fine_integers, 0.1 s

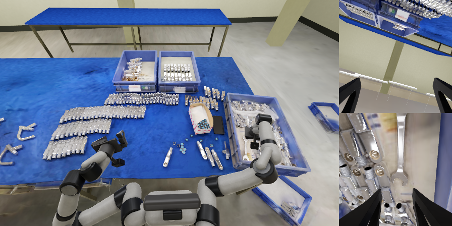R 391 -559 164, 7 -24 -97, 32 92 -20, 39. L 281 254 428, 93 1 -38, -14 94 -32, 89. Camera -69 18 1013, 63 -3 -77, -4 -100 2
39135,-55908,16397,4765,29714,-3449,3854,28077,25419,42783,-3532,19325,-2236,8914

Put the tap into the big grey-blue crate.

38841,-52736,17287,4071,29320,-3510,4044,28077,25419,42783,-3532,19325,-2236,8914
